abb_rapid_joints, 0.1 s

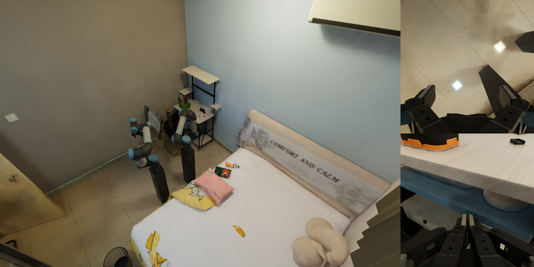R joints -234 -24 110 -241 -96 3, 493 -731 670, 45 -78 -43, -86 -50 0, 1. L joints -204 -117 115 -90 -91 19, 334 245 1052, 2 -2 -100, -67 -74 1, 85. Camera -1479 746 2666, 57 -47 -67, -65 -76 -1
T_ROB_R: MoveAbsJ [-233.6,-23.7,109.8,-240.7,-95.7,2.6], vmax, fine, tool0;
T_ROB_R: g_MoveTo 1.5;
T_ROB_L: MoveAbsJ [-203.5,-116.7,115.2,-90.0,-91.0,18.7], vmax, fine, tool0;
T_ROB_L: g_MoveTo 84.9;

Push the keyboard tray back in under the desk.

T_ROB_R: MoveAbsJ [-234.2,-23.4,108.9,-240.2,-95.3,2.3], vmax, fine, tool0;
T_ROB_R: g_MoveTo 0.0;
